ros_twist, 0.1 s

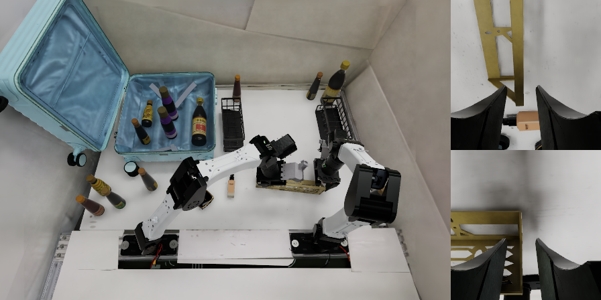R 212 -351 28, 1 2 -100, -13 -99 -2, 36. L 216 -122 79, -5 -31 -95, -99 15 0, 36. Camera -151 26 953, 50 0 -87, -1 -100 -1

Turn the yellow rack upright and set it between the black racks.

right_twist: {linear: {x: 0.005, y: 0.001, z: 0.004}, angular: {x: 0.04, y: -0.04, z: 0.06}}
right_gripper: {position: 0.036}
left_twist: {linear: {x: 0.000, y: -0.001, z: 0.004}, angular: {x: -0.02, y: -0.01, z: 0.00}}
left_gripper: {position: 0.036}
